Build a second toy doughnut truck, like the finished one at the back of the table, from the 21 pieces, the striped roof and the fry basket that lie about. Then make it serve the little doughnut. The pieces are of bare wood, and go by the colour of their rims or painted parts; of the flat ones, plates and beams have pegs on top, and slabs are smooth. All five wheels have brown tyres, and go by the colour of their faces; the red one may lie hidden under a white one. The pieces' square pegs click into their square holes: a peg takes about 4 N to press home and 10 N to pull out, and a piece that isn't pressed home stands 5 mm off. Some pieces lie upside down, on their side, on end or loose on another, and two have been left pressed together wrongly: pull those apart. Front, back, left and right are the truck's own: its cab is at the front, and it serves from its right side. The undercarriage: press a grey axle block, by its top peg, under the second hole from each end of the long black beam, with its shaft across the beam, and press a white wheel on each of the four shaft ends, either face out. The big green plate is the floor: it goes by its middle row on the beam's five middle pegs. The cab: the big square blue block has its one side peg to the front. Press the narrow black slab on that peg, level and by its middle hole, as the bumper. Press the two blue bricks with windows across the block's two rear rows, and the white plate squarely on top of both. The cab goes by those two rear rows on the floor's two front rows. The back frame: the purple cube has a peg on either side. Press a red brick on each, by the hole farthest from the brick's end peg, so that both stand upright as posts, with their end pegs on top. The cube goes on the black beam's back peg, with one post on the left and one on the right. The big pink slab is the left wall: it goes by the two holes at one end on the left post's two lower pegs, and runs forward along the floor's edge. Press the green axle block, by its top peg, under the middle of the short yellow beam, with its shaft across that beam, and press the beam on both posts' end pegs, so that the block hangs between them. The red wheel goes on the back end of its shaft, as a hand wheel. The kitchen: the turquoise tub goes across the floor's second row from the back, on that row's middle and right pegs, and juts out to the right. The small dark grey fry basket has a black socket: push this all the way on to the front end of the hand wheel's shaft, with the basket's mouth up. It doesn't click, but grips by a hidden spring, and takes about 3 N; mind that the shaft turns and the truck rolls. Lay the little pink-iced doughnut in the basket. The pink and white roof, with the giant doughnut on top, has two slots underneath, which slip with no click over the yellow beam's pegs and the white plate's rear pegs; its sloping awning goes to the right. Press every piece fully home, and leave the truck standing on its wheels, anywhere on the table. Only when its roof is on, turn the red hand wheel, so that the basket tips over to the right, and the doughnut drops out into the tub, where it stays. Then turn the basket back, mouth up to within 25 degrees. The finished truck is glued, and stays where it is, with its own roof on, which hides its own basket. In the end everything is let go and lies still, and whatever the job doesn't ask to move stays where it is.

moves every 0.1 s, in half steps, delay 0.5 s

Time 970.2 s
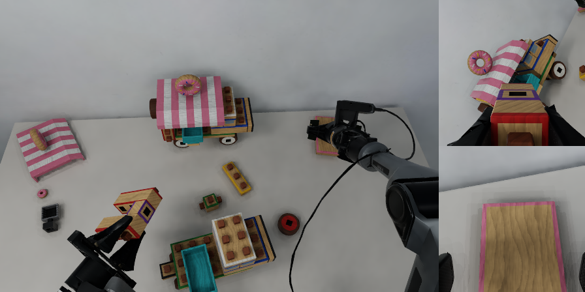C558 R572690385509570571599501487083 L460643298551509585550578462031

R506498502 L496498502526504545490
R506498502 L496498502526504545490
R506498502 L498498500526504545490
R504500502 L498496500526504545490
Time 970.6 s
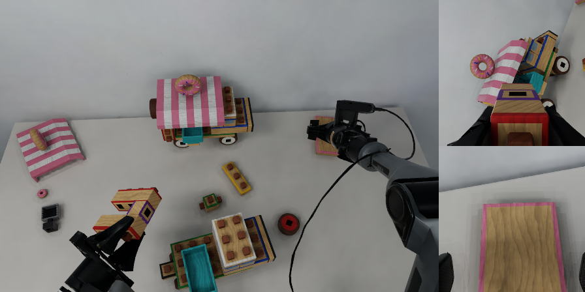C558 R572690385509570571599501487083 L460644298552510585536588468031

L498496502526504545490
L496500502524504545490
L496500502524504545490
L496500502526504545490
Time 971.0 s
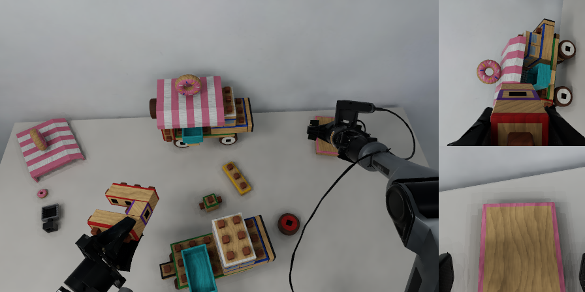C558 R572690385509569571599500487083 L460645298552512585509598481031

L494500502526504545490
L492500504526504545490
L494502502524504547490
L494502502524504547490
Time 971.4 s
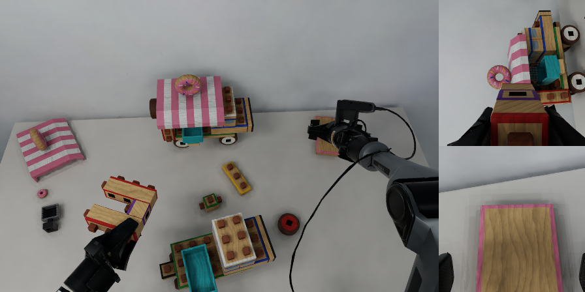C558 R572690385509569571599500487083 L460645297552513584488599492031

L494500502526504545490
L494502502524504545490
L494502502524506547490
L492504502524506547490
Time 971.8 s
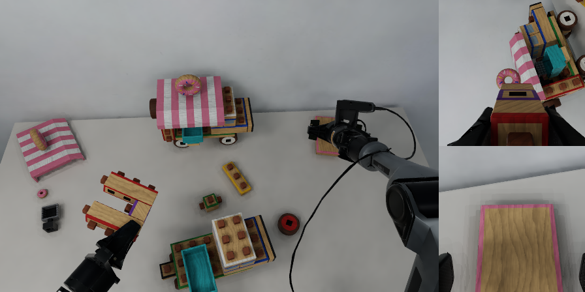C558 R572690385509569571599500488083 L460646297552515584464593505031

L492504502524506547490
L492502502524506547490
L494498502524506545490
L496496502526508545490
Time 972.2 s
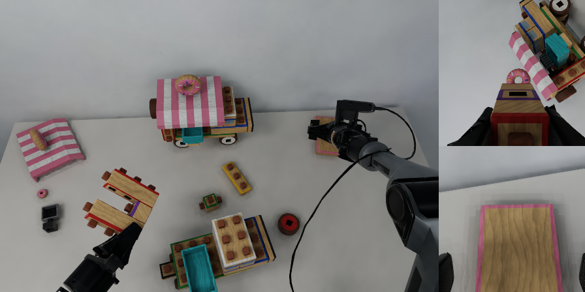C558 R572690385509569571599500488083 L459647297551517584444581518031

L494496504526508545490
L504490500528512542490
L518482495530518538490
L543478490525530523490
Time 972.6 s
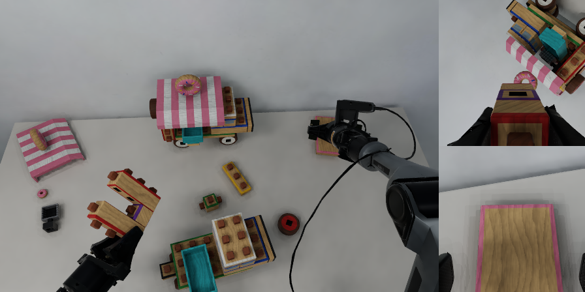C558 R572690385509569571599500488083 L459649297551520584427562530031

L561478487517538513490
L571486486504542496490
L565494487495538490490
L546496492493526490490
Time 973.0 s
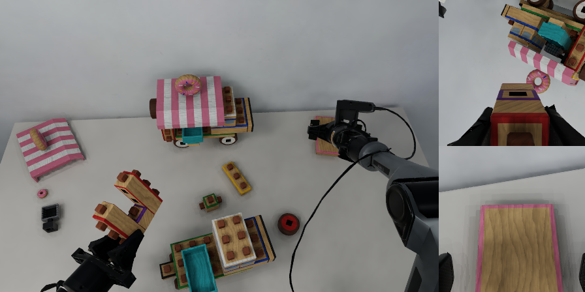C558 R572690385509569571599500488083 L460649296552520583418540542031

L536496496493520488490
L530498498491518487490
L528496497491518487490
L522494499493512490490
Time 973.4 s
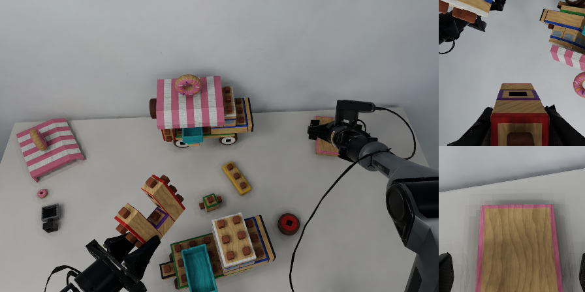C558 R572690385509569571599500488083 L470647293569517570429536561031

L518496501493510490490
L516498501493508490490
L518494501493510490490
L512492503494508492490
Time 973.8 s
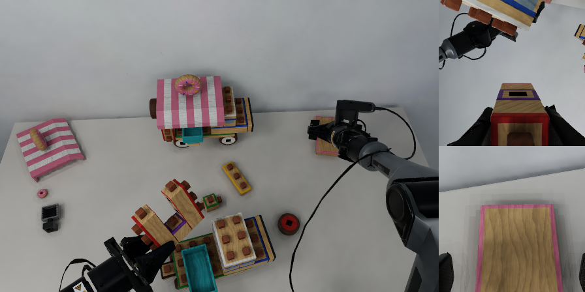C558 R572690385509569571599500488083 L477647291579515559441544568031

L512492503494506492490
L512496501494508492490
L508498504496504494490
L504498504
